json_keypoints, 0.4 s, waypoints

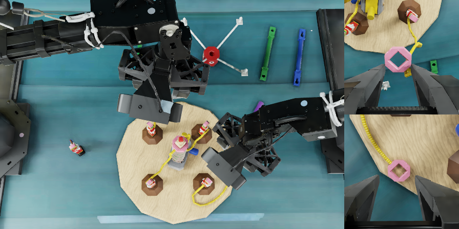R -51 -141 54, -13 12 -98, 70 71 -1, 41. L 43 24 220, -16 6 -98, 20 98 3, 29. Camera -160 12 775, 28 -1 -96, 0 -100 1
{"right": {"points": [-34.7, -154.9, 172.2, -72.4, -162.2, 54.4, -29.3, -118.8, 53.8]}, "left": {"points": [62.7, 16.7, 338.4, 47.9, 48.0, 221.0, 38.4, 0.2, 219.6]}}

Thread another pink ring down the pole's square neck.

{"right": {"points": [-34.7, -154.9, 172.1, -72.7, -162.4, 54.4, -29.2, -118.6, 53.8]}, "left": {"points": [22.3, 6.4, 397.2, 3.8, 27.2, 278.9, 1.6, -11.4, 278.7]}}
